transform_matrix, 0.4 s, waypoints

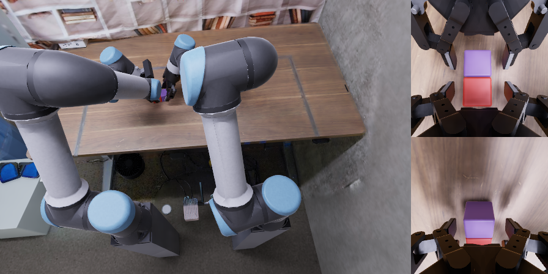R 570 117 39, -7 42 -90, -99 -17 0, 72. L 563 160 45, 7 -41 -91, -99 -17 0, 72. Camera -177 -26 946, 48 -2 -88, -9 -100 -2
right matrix: 0.153 -0.985 -0.074 0.570 -0.891 -0.170 0.420 0.117 -0.427 0.002 -0.904 0.039; gripper: 0.072
left matrix: 0.152 -0.986 0.067 0.563 -0.896 -0.166 -0.412 0.160 0.417 0.003 -0.909 0.045; gripper: 0.072

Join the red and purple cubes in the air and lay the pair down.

right matrix: 0.154 -0.986 -0.070 0.573 -0.892 -0.169 0.419 0.105 -0.425 -0.002 -0.905 0.062
left matrix: 0.152 -0.986 0.070 0.562 -0.897 -0.168 -0.410 0.172 0.416 -0.001 -0.909 0.065
